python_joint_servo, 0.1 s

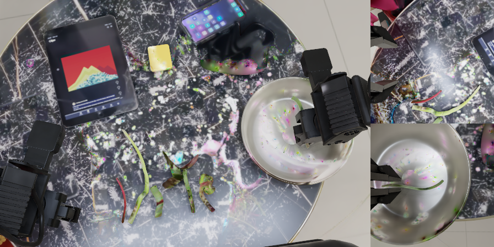R joints -64 -56 102 -96 -132 35 -49, 346 -260 47, 0 0 -100, 2 -100 0, 13. L joints -61 68 -96 -120 125 45 57, 255 246 103, 0 0 -100, -33 -94 0, 59. Camera 157 17 892, 28 -4 -96, -12 -99 0
right.servo_j([-1.117, -0.983, 1.777, -1.676, -2.304, 0.619, -0.856])
right.gripper.move(0.013)
left.servo_j([-1.060, 1.183, -1.680, -2.093, 2.178, 0.793, 0.990])
left.gripper.move(0.059)

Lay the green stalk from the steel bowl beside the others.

right.servo_j([-1.134, -1.000, 1.769, -1.701, -2.320, 0.628, -0.872])
right.gripper.move(0.009)
left.gripper.move(0.060)
